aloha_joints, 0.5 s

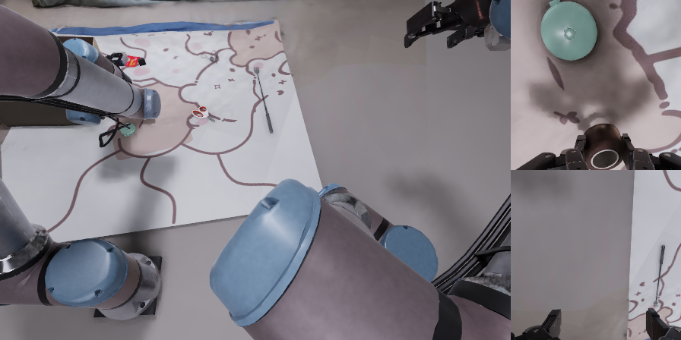R joints 44 -125 110 -94 -69 -41, 379 -366 421, 47 2 -88, 0 100 2, 88. L joints 86 -66 121 -172 -93 28, 612 371 51, 45 -10 -89, 50 85 16, 40. Camera -103 20 741, 51 -6 -86, -5 -100 4
[1.493, -1.157, 2.120, -2.999, -1.630, 0.487, 0.46, 0.773, -2.189, 1.926, -1.641, -1.211, -0.721, 1.00]

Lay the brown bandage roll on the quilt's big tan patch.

[1.490, -1.121, 2.134, -3.051, -1.630, 0.476, 0.01, 0.773, -2.189, 1.926, -1.641, -1.211, -0.721, 1.00]
